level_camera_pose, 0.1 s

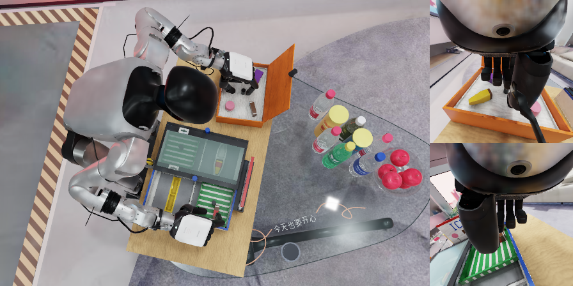R -9 1193 98, 33 83 45, 91 -15 -39, 28, tips 6 93 209, -10 168 199, -14 78 131, -32 79 122, -52 87 115. L 94 1220 534, -5 85 -52, -99 1 11, 37, tips -57 -91 194, -71 -176 185, -50 -79 119, -66 -79 108, -83 -83 96. Camera 1457, 0 96 27, 100 0 0
R498798274533583545591485461028t500500500i500500500m500500500r500500500l500500500 L524805383495585448401501511037t500500500i500500500m500500500r500500500l500500500

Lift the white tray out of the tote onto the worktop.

R498798274533583545591485461036t500501500 L527803385499586449401505510046t500499500
